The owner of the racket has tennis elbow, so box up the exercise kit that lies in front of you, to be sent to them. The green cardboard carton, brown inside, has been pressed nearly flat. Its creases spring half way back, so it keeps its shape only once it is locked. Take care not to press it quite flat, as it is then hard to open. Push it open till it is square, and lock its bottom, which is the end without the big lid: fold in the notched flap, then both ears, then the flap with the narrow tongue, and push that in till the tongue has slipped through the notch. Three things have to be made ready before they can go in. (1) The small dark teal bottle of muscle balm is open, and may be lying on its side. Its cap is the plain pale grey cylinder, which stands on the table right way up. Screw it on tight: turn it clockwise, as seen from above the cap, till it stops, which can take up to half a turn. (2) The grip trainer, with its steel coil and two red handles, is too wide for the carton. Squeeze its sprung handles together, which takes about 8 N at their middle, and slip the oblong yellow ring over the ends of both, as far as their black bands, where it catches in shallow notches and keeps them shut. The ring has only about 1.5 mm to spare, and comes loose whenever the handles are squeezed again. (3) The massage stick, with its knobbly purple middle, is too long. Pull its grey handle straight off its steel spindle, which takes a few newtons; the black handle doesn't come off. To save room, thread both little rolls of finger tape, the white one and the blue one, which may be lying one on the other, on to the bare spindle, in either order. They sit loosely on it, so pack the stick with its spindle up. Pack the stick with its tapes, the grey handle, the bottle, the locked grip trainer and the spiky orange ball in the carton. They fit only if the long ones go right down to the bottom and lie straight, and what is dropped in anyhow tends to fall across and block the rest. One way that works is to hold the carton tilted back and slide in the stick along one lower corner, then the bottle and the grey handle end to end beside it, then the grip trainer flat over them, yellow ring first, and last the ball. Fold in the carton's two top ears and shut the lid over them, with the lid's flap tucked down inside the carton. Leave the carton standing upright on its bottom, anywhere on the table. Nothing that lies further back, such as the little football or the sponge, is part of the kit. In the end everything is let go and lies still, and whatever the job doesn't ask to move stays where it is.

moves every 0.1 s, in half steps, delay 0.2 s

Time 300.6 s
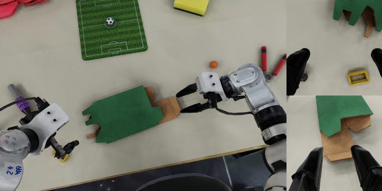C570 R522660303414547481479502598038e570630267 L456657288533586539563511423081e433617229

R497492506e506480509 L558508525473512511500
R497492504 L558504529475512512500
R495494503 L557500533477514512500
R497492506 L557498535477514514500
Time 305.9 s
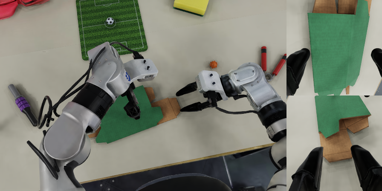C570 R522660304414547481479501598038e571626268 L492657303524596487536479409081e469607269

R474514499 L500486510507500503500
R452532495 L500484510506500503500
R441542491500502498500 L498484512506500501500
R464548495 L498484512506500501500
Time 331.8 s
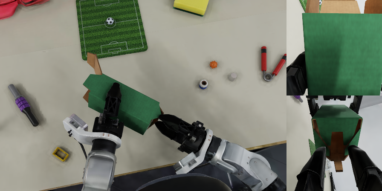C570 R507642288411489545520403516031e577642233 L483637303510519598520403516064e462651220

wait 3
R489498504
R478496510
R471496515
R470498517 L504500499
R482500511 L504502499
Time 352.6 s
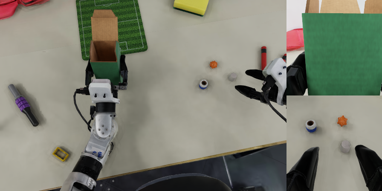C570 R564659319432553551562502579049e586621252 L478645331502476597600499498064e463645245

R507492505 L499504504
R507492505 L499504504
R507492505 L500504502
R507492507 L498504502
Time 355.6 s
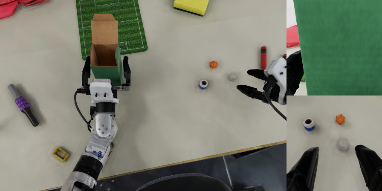C570 R565659319433553552562501578049e586621252 L478648332502480598600501499081e463645245

L506482499506502499500
L504482499508502500500
L505482497508502500500
L504480468509502498500
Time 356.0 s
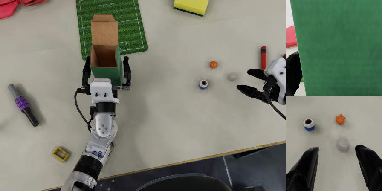C570 R564659319433553552562501578049e586621252 L478649332502480598600501498081e463645244

L503480440507502497500
L507474420506504499500
L512470447508506500500
L502468447507504497500
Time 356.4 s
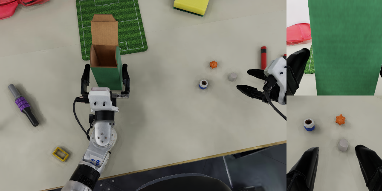C570 R564658319433553552562501578049e586621252 L477649323501481598600501499081e459647238

L483476440502500498500
L475478426500500498500
L465474436497500495500
L449474446493498495500
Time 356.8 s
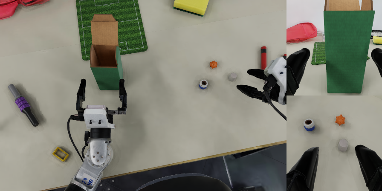C570 R564658319433553552562501578049e586621252 L475649314501483598600502499081e453646229

L435474453491494494500
L457476471497496493500e477478461
L457478471495496493500e479476461
L443480465493496495500
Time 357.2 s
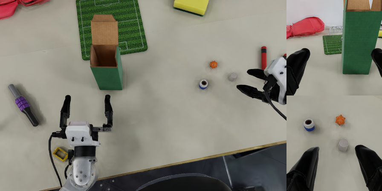C570 R564658319433553552562501578049e586621252 L465648304499491600600501501081e444640218

L431480457489496496500
L454476473497496495500
L453476477497496495500
L444484471495496495500
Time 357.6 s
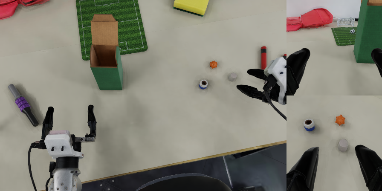C570 R564658319433553552562501578049e586621252 L456648298496500600600501504081e440635211

L427488464489494496500
L451480479497496495500
L450482485496496497500
L440490483494496497500
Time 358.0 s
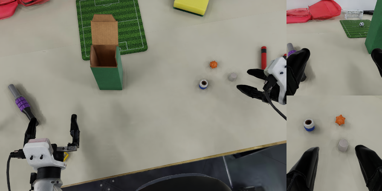C570 R564658319433553552562501578049e586621252 L447649292493508599600500507081e437627206

L419498475488492498500
L441490487496494499500
L440490493496494499500
L432498491492494500500
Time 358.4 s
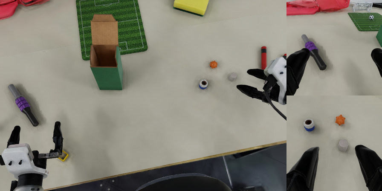C570 R564658319433553552562501578049e586621252 L436651288490518598599498510081e435619204

L415506486488492500500
L440498493494494501500
L438502496494494501500
L430508495489494502500
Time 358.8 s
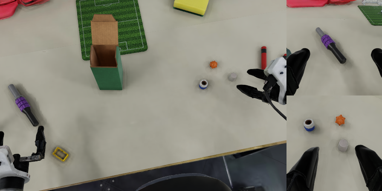C570 R564658319433553552562501578049e586621252 L427653286488524596599497513081e434616204

L418512493487492502500
L438504494491494502500
L445500498493496503500
L452500497493496503500
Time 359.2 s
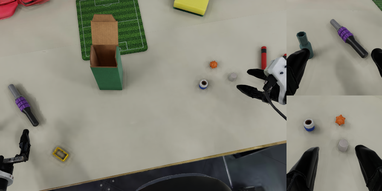C570 R564658319433553552562501578049e586621252 L415657284486532594599497516081e433615206

L450500497493496505500
L458498496495496503500
L464494497497496504500
L468492498497496504500
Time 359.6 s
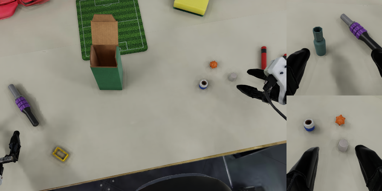C570 R564658319433553552562501578049e586621252 L410659284485537592598497517081e433616207

L472492499
L472492499499498504500
L472490499499498506500
L472492499
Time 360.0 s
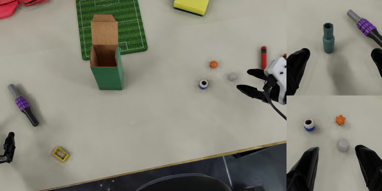C570 R564658319433553552562501578049e586621252 L407661283485539591598497518081e433616208

L478490500
L484486501
L490488500
L490488500
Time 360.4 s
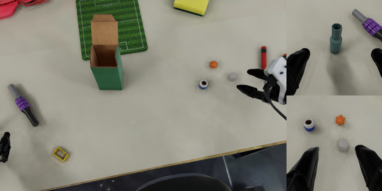C570 R564658319433553552562501578049e586621252 L404661283484541590598498519081e433617209

L490488500
L490486500
L489484502
L491484502
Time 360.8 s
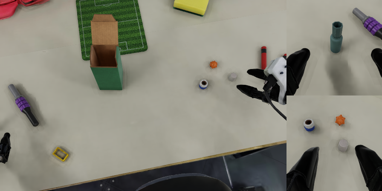C570 R564658319433553552562501578050e586621252 L404661283484541590598498519081e433617209

L490486500
L489484502
L489484502
L489484502
L489484502
L489486502
L489484502
L489484502
L492486500
L492486500
L490484500
L489484502
L489484502
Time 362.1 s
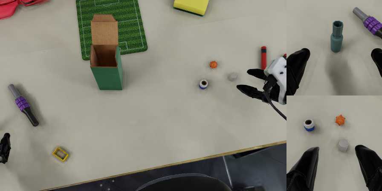C570 R564658319433553552562501578049e586621252 L404662283484541590598498519081e433617210

L489484502
L489484502
L489484502
L491482502
R497516514 L486492520505498505474
R493528525 L482500533505498505474
R497540528 L475504534502498509485
R501544518494500497500 L476512518499498508500
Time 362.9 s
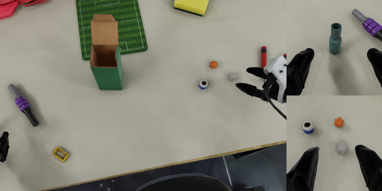C570 R563658323432551553562500578049e584622254 L404661287484538591598497519058e433619211

R502534511495500495500 L480508510499498508500
R499530504 L482502509501498506500
R494526501 L484500507501498506500
R489524502 L486500508
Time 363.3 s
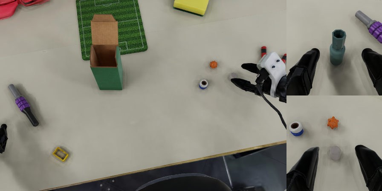C570 R563663326433552553563501578050e580625259 L403665290483539590598498519055e433623216

R489522502 L486500508
R489522502 L484498507
R489522502 L484498507
R492518500 L485496505
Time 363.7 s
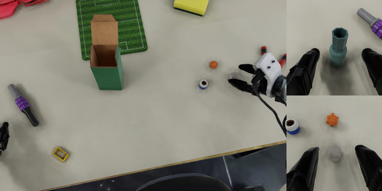C570 R562666327434552553563501578050e578627261 L402667292483540590598498519055e434626219

R494514499 L487492502
R494510497 L488488498
R493508497 L490486498
R493508497 L488486498
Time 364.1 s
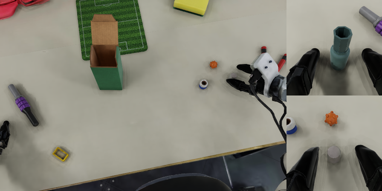C570 R562668328434553554563501577050e576627262 L401668293483540590598499519055e435627220

R493508497 L488486500
R495508495 L488486500
R493508495 L488486500
R493508497 L490486500
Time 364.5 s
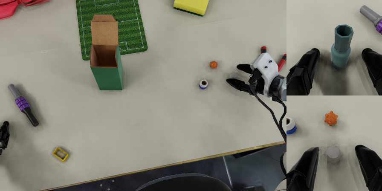C570 R562668328434553554563501577050e576627263 L401668293483540590598499519055e435627220

R493508497 L490484500
R495508495 L492486500
R493508495 L492486500
R493508495 L492486500
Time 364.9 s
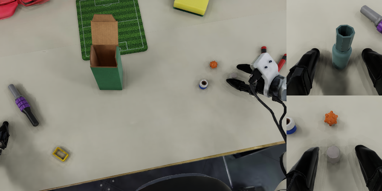C570 R562668328434553554563501577050e576627263 L401668293483540590598499519055e435627220

R495508495 L492486500
R495508495 L492486500
R495508495 L492486500
R495508495 L492486500
R495508495 L492486500
R495508495 L492488499
R495508495 L492488499
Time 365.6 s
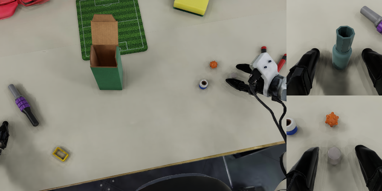C570 R561667328433552553563501578050e576627263 L401668293482540590598499519055e434627220

R495508495 L492488499
R497508495 L494488501
R497508495 L494488501
R497510495 L494488501
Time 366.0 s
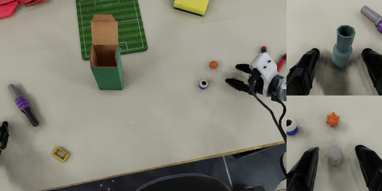C570 R561667328433552553563501578050e576627263 L401668292482540590598499519055e434627220

R497508495 L494488501
R497508495 L494488501
R495508495 L494492499
R497508495 L496494499
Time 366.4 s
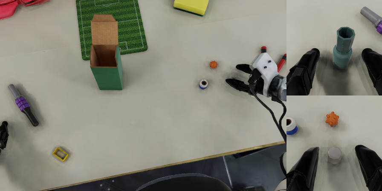C570 R561668328433552553563501578050e576627263 L401667293482539590598500519055e434627220

R495508495 L496496499
R497508495 L496496499
R497508495 L496496499
R497508495498498500460 L496496499500500500460
R494506497498498500460 L496496499502500500460
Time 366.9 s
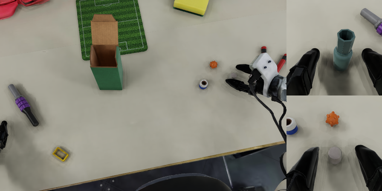C570 R561668328433552553563501578050e576627263 L401667293482539590598500519055e434627220

R494508497498498500465 L496496499502498500460
R494506497498498500482 L494496499502498502478
R494506497498498500483 L496498499500498500481
R494506497498496500483 L496496499500500500482
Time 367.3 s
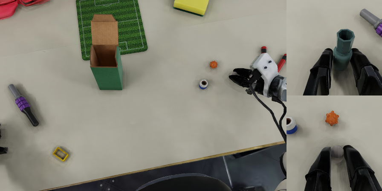C570 R561668327434553553563501578018e576627263 L401667293482539590598500519019e434627220

R494506497 L496498499500500500482
R494506497 L496496499
R493508495 L494496499
R493508497 L496496499
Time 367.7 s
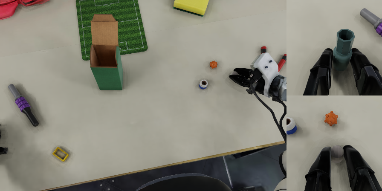C570 R562668328433552553563501578018e576627263 L401667293483539590598500519019e434627220

R493508497 L494496499
R476470487498488498490 L514466501500508502490
R457430478498478498490 L532436502500516502490
R433428469500468502490 L560444507502528498490
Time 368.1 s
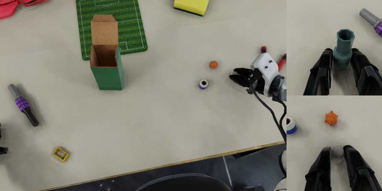C570 R561667327433553552562501579018e577626262 L401666292483540590598501518019e434625219

R414448468499462504490 L575468514505532495490
R428472470497468504490 L561486511505528497490
R435474467498468502490 L559486509504530499490
R431474465498464502490 L564490506502532500490
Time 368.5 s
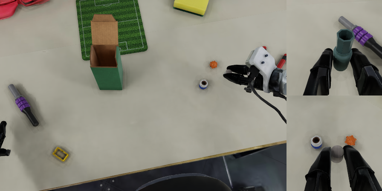C570 R551655323425553539546500589018e581622260 L411660292499540592600500501019e432620215

R439476468500466500490 L558494503500530502490
R439476468498466500490 L561496501500530502490
R437474466498464498490 L565496502500534502490
R443478469498468498490 L558494503502530500490
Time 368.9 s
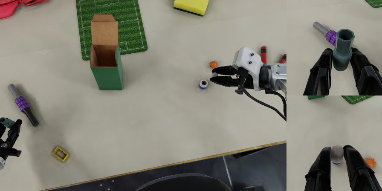C570 R542651318418552525530501595018e581620261 L420659293513539591599499486019e432619215

R441480467498468498490 L558496503500530500490
R435478465498466500490 L564494504502534500490
R441480469498468500490 L558496503500530502490
R441480467498468500490 L559496501500530502490
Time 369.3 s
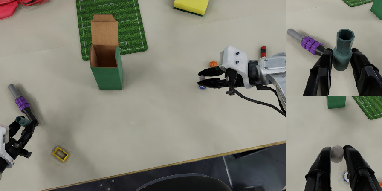C570 R530645313415552507508500600018e579619264 L432658294533539586594499465019e432619216

R438478464498464498490 L569500501500534500490
R441480469498468498490 L561498501500530500490
R443480469498468498490 L561500499500530498490
R439478466498466498490 L567500498498532498490
